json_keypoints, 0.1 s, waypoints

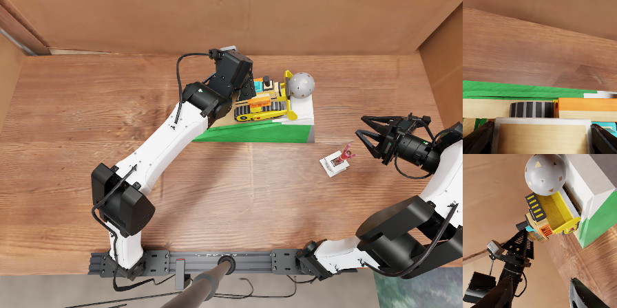R 321 -359 270, 64 68 -35, -43 -6 -90, 36. L 480 -55 224, 69 -24 -68, -2 -95 31, 63. Camera 53 -33 850, 33 0 -95, -1 -100 0
{"right": {"points": [243.6, -440.3, 312.4, 332.8, -357.1, 295.3, 308.7, -360.5, 244.7]}, "left": {"points": [397.3, -26.2, 306.1, 479.5, -94.0, 237.0, 481.1, -15.1, 211.3]}}

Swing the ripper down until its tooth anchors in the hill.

{"right": {"points": [237.4, -405.7, 337.2, 319.7, -314.6, 326.4, 302.7, -322.8, 273.6]}, "left": {"points": [396.2, -25.9, 306.2, 479.1, -73.8, 230.9, 479.9, -34.1, 218.0]}}
